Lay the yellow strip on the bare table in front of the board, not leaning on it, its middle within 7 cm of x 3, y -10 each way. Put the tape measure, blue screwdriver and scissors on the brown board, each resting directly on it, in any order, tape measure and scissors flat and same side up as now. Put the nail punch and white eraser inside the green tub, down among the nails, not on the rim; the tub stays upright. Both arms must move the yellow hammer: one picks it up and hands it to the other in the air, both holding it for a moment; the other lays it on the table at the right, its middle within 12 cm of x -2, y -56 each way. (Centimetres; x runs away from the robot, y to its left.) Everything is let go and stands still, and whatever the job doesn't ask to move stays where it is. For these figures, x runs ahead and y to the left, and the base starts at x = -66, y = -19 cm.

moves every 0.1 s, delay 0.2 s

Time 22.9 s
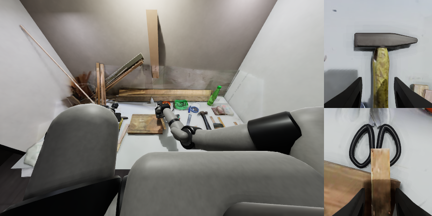C545 R497661382486586548596501526033e532584290 L409656364499591542600500503035e431580270

hold
R500500498500500500492
R501499497499499499492
R500499498499499500470
R500498500500500500475
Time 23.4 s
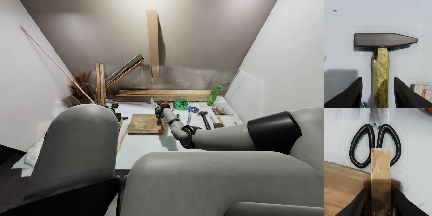C545 R496661382486587548596500527027e532584290 L409656364499591542600500503035e431580270

R501499500500500500481
R500498500500500500481
R500498500500500500481
R501490500
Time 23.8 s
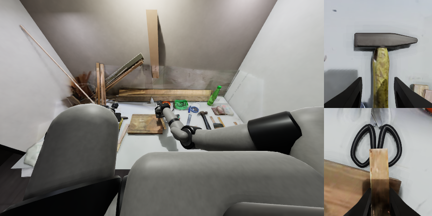C545 R496661382487587548596500527020e532584290 L409656364499591542600500503035e431580270

R501481501
R499477500
R500480498
R500491497
R501499497
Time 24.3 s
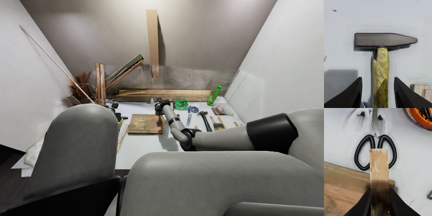C545 R496653383487586549596500527019e532586288 L409656364499591542600500503035e431580270

R501502497
R500502497
hold
hold
